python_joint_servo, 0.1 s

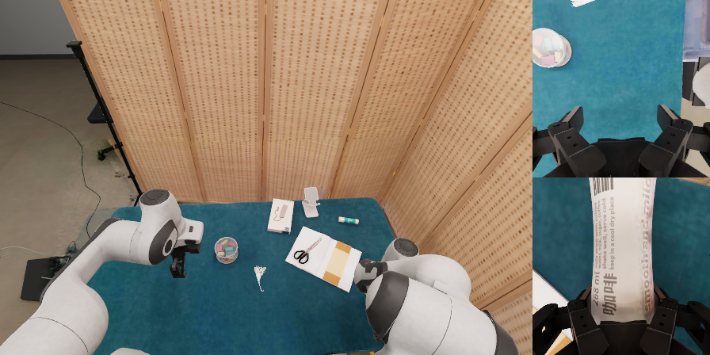R joints -15 -2 -16 -156 -16 160 9, 363 -472 95, 5 -13 -99, -95 -33 0, 61. L joints -17 -41 17 -153 9 112 34, 333 252 295, -2 -5 -100, -100 -5 3, 84. Camera -85 -6 1141, 70 0 -72, 3 -100 2
right.servo_j([-0.267, -0.028, -0.283, -2.725, -0.280, 2.797, 0.160])
right.gripper.move(0.061)
left.servo_j([-0.303, -0.713, 0.302, -2.664, 0.159, 1.952, 0.601])
left.gripper.move(0.084)

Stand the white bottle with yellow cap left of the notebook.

right.servo_j([-0.269, -0.031, -0.284, -2.727, -0.287, 2.796, 0.166])
right.gripper.move(0.021)
left.servo_j([-0.292, -0.745, 0.286, -2.694, 0.182, 1.949, 0.594])
